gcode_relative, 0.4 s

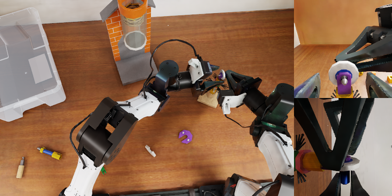R 358 -265 191, 88 41 -24, 26 1 97, 10. L 362 -230 187, 9 -100 1, -100 -9 -1, 50. Camera 23 29 893, 37 -3 -93, -8 -100 0

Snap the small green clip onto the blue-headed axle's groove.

T1 G91 G1 X-0.1 Y1.8 Z1.0 A-0.1 B-0.2 C0.4 S0.0
T2 G91 G1 X9.4 Y38.4 Z-6.0 A4.3 B8.7 C4.7 S50.6
